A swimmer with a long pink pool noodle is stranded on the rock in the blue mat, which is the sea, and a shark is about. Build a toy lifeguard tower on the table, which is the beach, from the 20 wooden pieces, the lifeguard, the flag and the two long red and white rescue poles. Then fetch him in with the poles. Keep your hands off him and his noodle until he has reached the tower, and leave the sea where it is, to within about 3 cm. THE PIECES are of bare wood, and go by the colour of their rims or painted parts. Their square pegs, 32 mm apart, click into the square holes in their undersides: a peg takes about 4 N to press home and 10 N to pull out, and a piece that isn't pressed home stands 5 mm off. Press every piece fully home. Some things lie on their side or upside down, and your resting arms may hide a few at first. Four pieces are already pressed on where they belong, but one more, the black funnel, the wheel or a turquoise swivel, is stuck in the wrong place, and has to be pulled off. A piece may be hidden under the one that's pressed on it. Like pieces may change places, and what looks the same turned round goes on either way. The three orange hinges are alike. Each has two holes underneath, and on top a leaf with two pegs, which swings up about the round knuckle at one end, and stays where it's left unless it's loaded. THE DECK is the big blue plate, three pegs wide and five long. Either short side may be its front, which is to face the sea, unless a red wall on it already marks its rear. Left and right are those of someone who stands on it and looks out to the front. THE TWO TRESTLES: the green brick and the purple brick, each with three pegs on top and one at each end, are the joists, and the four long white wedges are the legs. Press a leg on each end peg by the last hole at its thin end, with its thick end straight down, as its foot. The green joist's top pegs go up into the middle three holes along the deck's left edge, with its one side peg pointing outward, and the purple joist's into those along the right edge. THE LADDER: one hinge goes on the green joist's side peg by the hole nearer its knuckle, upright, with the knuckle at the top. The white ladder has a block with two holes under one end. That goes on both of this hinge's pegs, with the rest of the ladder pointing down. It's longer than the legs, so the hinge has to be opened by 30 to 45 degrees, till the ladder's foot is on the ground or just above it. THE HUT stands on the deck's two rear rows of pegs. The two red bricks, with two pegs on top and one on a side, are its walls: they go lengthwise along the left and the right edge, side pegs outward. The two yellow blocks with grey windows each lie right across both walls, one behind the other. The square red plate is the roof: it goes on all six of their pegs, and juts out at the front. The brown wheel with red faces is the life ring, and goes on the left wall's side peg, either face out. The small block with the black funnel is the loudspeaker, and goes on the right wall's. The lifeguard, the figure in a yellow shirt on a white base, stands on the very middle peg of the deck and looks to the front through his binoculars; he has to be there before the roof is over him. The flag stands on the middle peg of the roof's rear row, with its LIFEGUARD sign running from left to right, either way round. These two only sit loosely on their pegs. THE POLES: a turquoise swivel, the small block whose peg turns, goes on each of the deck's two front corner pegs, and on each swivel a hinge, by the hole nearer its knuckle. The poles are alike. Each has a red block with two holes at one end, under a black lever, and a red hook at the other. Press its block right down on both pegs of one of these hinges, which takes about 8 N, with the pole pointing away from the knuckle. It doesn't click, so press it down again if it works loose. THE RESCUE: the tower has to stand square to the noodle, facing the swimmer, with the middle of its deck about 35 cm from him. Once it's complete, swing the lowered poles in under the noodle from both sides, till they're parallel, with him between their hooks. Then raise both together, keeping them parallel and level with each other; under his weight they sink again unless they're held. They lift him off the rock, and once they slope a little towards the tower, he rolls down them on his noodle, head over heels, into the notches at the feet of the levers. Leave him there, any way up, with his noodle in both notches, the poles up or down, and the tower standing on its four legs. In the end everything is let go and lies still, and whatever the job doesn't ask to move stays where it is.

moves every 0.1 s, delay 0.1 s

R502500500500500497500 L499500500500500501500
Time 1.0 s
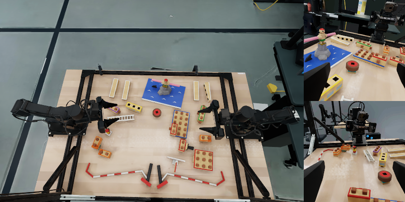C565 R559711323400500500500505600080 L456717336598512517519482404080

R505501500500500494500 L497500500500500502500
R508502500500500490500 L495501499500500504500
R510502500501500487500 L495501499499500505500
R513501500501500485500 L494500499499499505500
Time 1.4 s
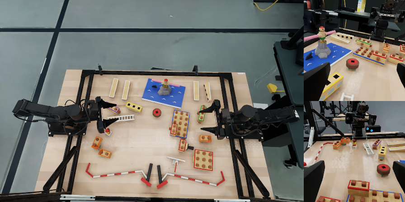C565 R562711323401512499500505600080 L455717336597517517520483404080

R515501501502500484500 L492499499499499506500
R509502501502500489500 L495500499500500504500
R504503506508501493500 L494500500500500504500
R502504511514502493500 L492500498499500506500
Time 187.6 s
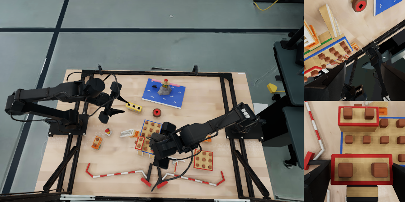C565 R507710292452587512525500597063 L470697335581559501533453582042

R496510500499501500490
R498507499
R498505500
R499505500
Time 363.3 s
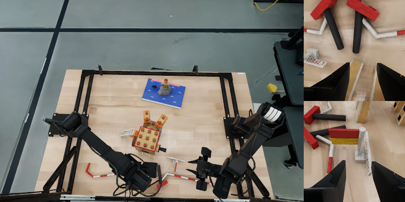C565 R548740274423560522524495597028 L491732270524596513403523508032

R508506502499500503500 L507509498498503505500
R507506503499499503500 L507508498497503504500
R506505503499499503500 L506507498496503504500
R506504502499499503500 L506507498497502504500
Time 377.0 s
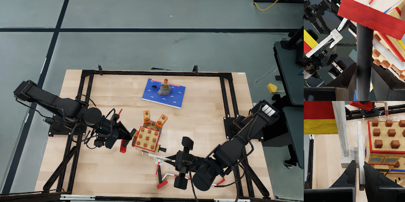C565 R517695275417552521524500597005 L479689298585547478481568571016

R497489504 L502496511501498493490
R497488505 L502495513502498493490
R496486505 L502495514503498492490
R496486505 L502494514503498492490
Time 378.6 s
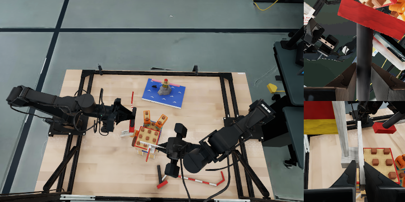C565 R508682285418552522526500597005 L482683319599514496494564577016

R492505507 L508499512505497495490
R492507507 L509500512505498495490
R492507507 L509500512505498495490
R492507508 L509500512506498495490
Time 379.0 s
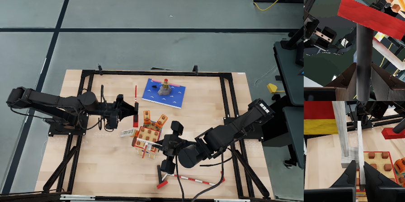C565 R505684288417552523527500596005 L485682324600507501495559580016

R494508506 L510503510506498496490
R496509504 L510505509506499497490
R497510503 L510505507506500497490
R498507502 L509504507506500497490
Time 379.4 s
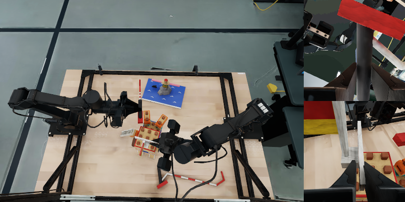C565 R503688291418552523527500596005 L489684328600501503497553585016

R498506503 L508504506505499498490
R499506502 L507504505505499498490
R499505502 L506503504504500498490
R499504501 L504504504503500499490
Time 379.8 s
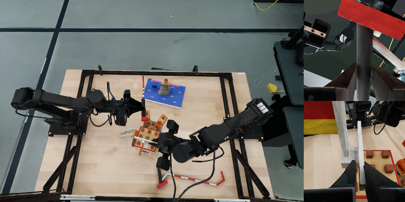C565 R502691291418552523527500596005 L492685330600498503498547588016

R500503500 L503506502
R500504500 L502507501501500500490
R500503500 L502506501
R500502500 L502505501502501499490
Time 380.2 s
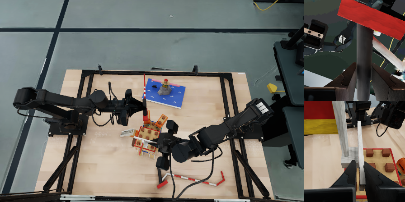C565 R502692292418552523527500596005 L493688331600497503498545589016

R501502500 L501505501
R501502500 L501505501
R500502500 L501505501
R500502500 L502504501501500500490
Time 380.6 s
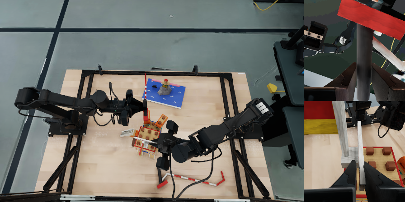C565 R502694292418552523527500596005 L494690331600496502500543590016

R500502500 L502504501
R500503500 L501505501
R501502500 L501505501501500499490
R500502500 L501505501
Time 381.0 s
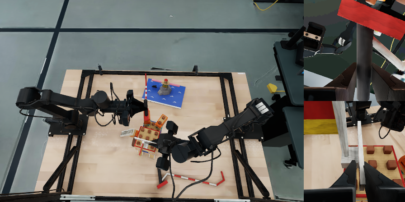C565 R502695292418552523527500596005 L494691332600496503499543590016

R500502500 L502504501502500500490
R500501500 L501503501
hold
hold
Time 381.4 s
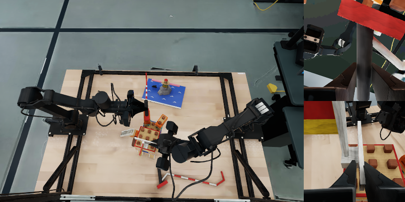C565 R502695292418552523527500596005 L495693332600496503499541591016

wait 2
L500500500501498500490
L500500498502497501490
L501503499
L501504500
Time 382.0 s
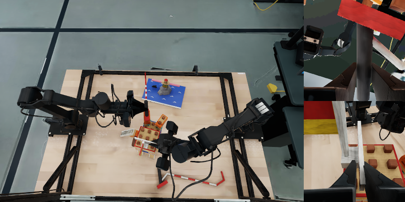C565 R502695292418552523527500596005 L495693332600496505497540592016

L500505500
L500505499
L500505500
L500505500
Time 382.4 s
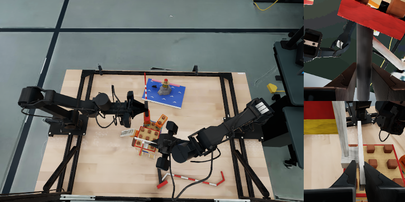C565 R502695292418552523527500596005 L495695332600496505497539592016

L500505501
L500505500
L500505499
L500504500
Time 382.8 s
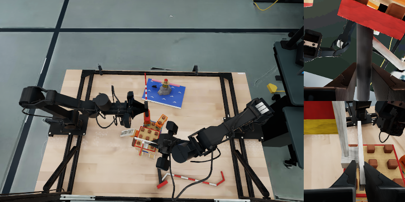C565 R502695292418552523527500596005 L495695332600495505497539592016

L500503500
L500504500
L500504499
L500503499
L500503500
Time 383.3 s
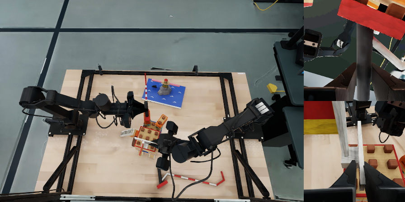C565 R502695292418552523527500596005 L495695332600495505497539592016

L500503500
L500502500
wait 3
L501505500
L501508500500500502490
L500510500500500503490
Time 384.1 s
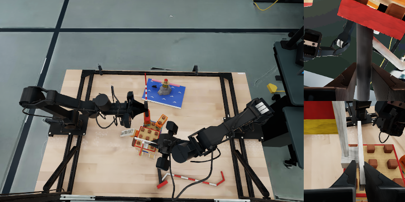C565 R502695292418552523527500596005 L495695332600494505497539592016

L500510500500500503490
L500511500500500503490
L500511500500500504490
L500511499500501504490
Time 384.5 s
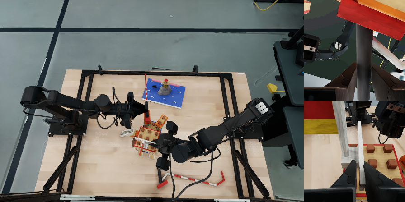C565 R502695292418552523527500596005 L495698332600497506496539592016

L499512499500501504490
L499511499500500503490
L499512500500500503490
L499510499500500503490
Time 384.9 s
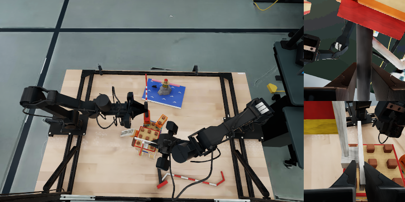C565 R502695292418552523527500596005 L494698332600497506496539592016

L499509499500500503490
L499508499
L500501499500501501490
L500496499500501499490
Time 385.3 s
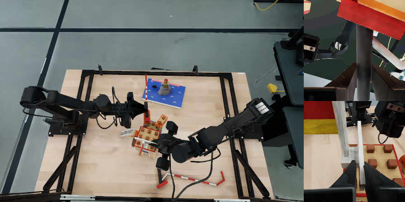C565 R502695292418552523527500596005 L494698332600497506496539592016

L500492499500500497490
L500490500500500497490
L500494499
hold
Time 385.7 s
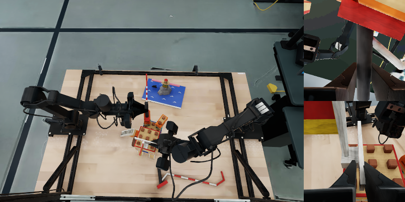C565 R502695292418552523527500596005 L495698332600497505496539592016

hold
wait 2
R500501500500502501496 L500499500500500500514
R501501500500502503496 L500500500500500500512
R501501501 L494500500500500500510
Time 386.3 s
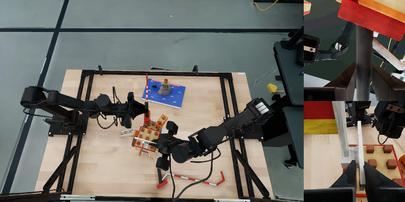C565 R502695292417551524528501596005 L495699332600498505496539592021

R500503500 L488497500
R500502500 L485497500
R500502500 L486494501499500499500
R500502500 L488490501498500499500
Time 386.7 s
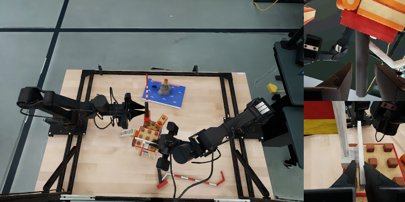C565 R502696292417550524528501596005 L491699332600499505496539592027

R500503500 L488489501497500500500
R500503500 L489490500
R500503500 L493488501492501501500
R500503500 L498486502486501502500
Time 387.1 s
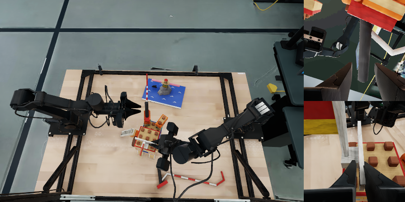C565 R502697292417550524528501596005 L486696332600501504496544590027

R500503500 L500487501487500501500
R500503501 L500488501486500501500
R500505500 L500489502484500502500
R500504500 L500490502481500504500
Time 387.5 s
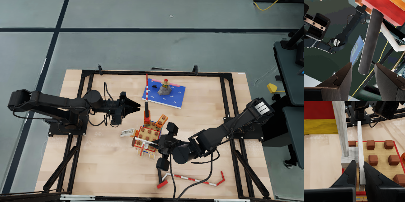C565 R502698292417550524528501596005 L486692332600505504494559580027

R500504500 L500491501480500504500
R500504500 L501491502480500503500
R500503500 L501492502480499503500
R500502500 L501494502481499503500
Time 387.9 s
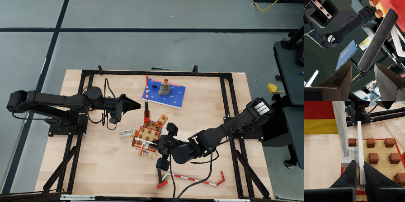C565 R502700292417550524528501596005 L486690333599512502489579561027

L500493501481499503500
L500494502481498503511
L500494502480498504511
L500495502480498504507
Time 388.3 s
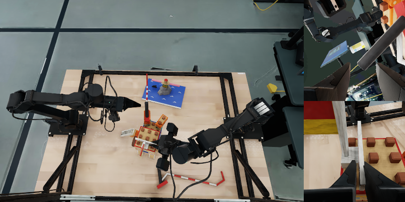C565 R502700292417550524528501596005 L487688333598519501482591538034

L500495502481498503500
L500496502481497503500
L500495502481497504500
L500496502481497504500
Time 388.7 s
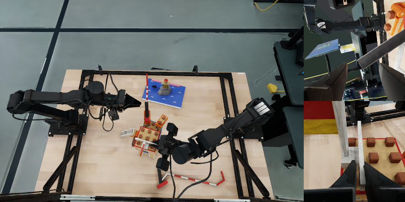C565 R502700292417549524529501596005 L487687333597525499476596511037

L500496501481497504500
L500496501481497504500
L500496502481496504500
L500496502481496504500
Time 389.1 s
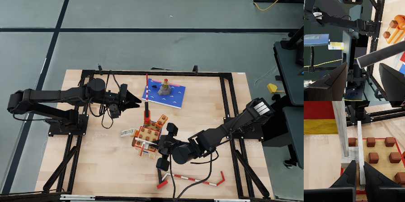C565 R502700292417549524529501596005 L487686334595531496469594485037

L500496502481496504500
L499497502481496504500
L499497502481495504500
L499497502481495504500
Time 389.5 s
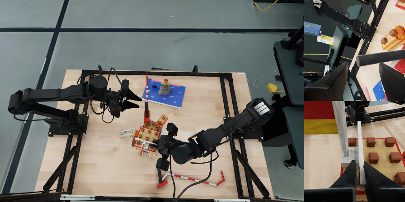C565 R502700292417549524529501596005 L486686334593536493464584459037

L500496501481495504500
L500496501482495504500
L499497501482494504500
L499497501482494504500
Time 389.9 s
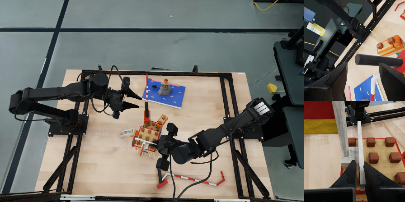C565 R502700292417549524529501596005 L486685335591540490463568436037

L499497502481494505500
L499497502482494505500
L499497502482494505500
L499496501482494504500
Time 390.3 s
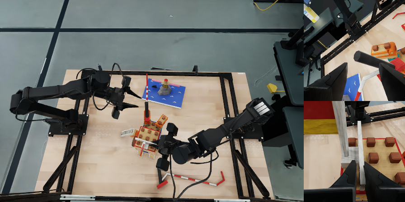C565 R502700292417549524529501596005 L486685335588545487465546418037

L499497501482493504500
L499497501482493505500
L499498502482493505500
L498497502482493505500
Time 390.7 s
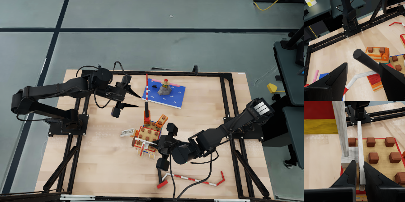C565 R502700292417549524529501596005 L486685336586548484471521407037

L499497502483492505500
L499497501483492505500
L498497501483492505500
L498497501482492505500
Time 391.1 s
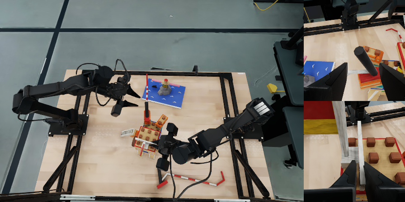C565 R502700292417549524529501596005 L485684336584551481481496402037

L499497502482492505500
L499497501483492505500
L498497501484492505500
L499497502485492505500
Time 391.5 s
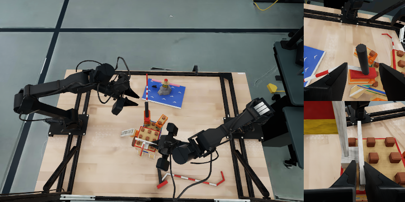C565 R502700292417549524529501596005 L485684337582553478493471404037

L499497502486493504500
L499497501492496502500
L500497500
L500497501
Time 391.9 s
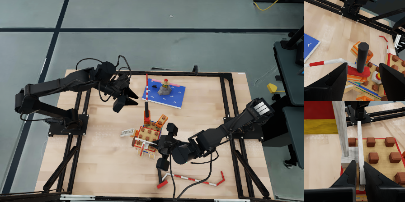C565 R502700292417549524529501596005 L484684337580554476503457410037

L500498501
L500497501
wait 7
R500500501500501500514
R500500500500500500512
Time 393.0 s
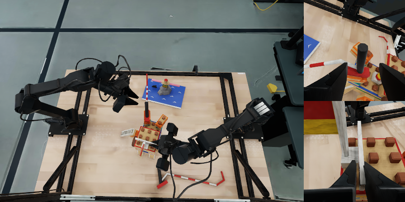C565 R502700292417549524529501596006 L484683337581554477503457410037

R500500500500500500509
hold
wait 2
R507496498
R514492496
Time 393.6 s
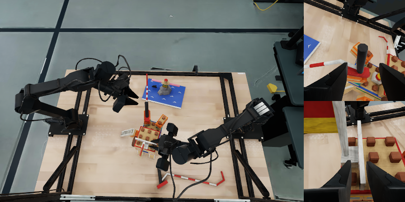C565 R503700292417550525529501596016 L484683337581554477503457410037

R523487493
R529484492
R521489494
R517485493504495497500
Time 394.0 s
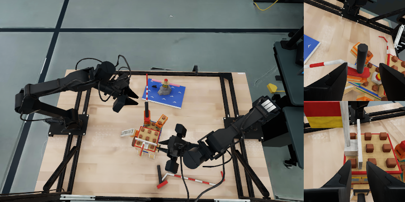C565 R511695289416549524529501596016 L484683337581554477503457410037

R519477491509489496500
R520475488511486495500
R515480489511485495500
R507491488511486494500
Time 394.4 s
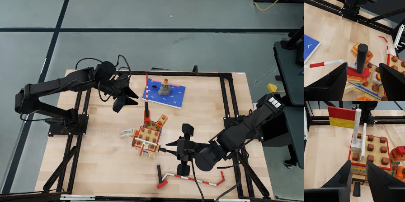C565 R518687285416552518514489598016 L484683337581554477503457410037

R502499487512486493500
R495509485512486491513
R489516484511487491513
R488518485510487491508
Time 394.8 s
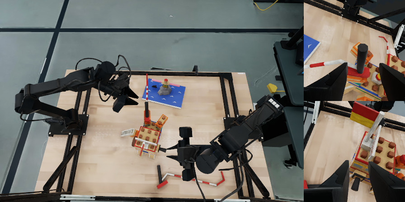C565 R518688280420559510490471595027 L484683337581554477503457410037

R490515486510486491500
R494510488510485492500
R497507490511486493500
R499507491511485493500
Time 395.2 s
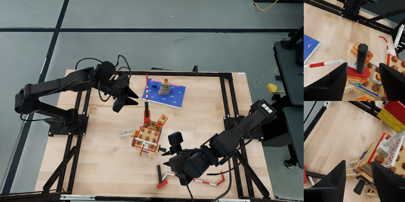C565 R515693276425566504471462588028 L484683337581554477503457410037

R500508491510485493500
R499512491509485492500
R499516491509485492500
R500518490509485492500
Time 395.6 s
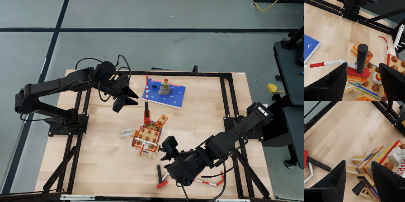C565 R515696273432574499450456574028 L484683337581554477503457410037

R500518490509485492500
R502518489508484492500
R503518489507484492500
R503520489507484492500
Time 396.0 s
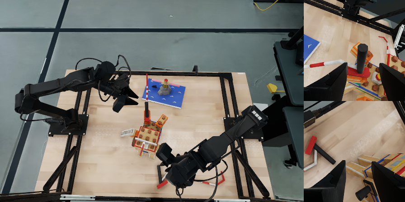C565 R515703269442581494431455556028 L484683337581554477503457410037

R503523489507484492500
R503527490507484492500
R501529490507484492500
R502532490507484491500
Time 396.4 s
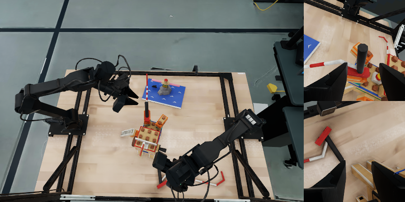C565 R516713266453588491416459535028 L484683337581554477503457410037

R504534490506484490500
R504535494506485490500
R503536497506485490500
R499534504504486490500
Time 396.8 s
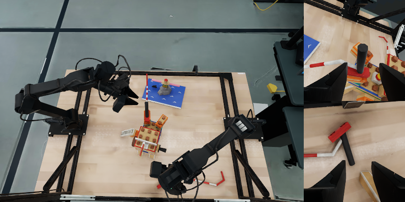C565 R517726263468594490406469512028 L484683337581554477503457410037

R496529507502488492500
R496524508502490494500
R498514506501494496500
R498511503500496497500
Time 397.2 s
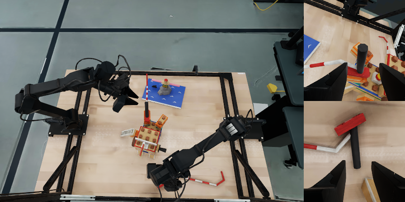C565 R516737266480597489402479497028 L484683337581554477503457410037

R497511502500497498500
R497512503
R498510502500498499500
R499508502
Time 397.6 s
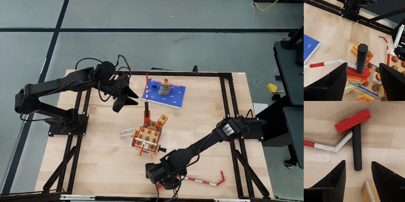C565 R515741267483598489402482493028 L484683337581554477503457410037

R499507501500498499500
R499506501
R499505501500499499500
R499505501
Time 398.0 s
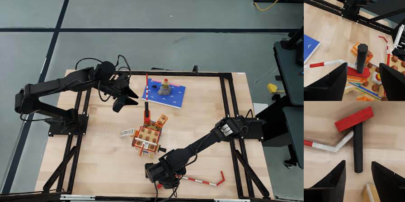C565 R515744268484598488402483491028 L484683337581554477503457410037

R499505501500499499500
R499503501
hold
hold
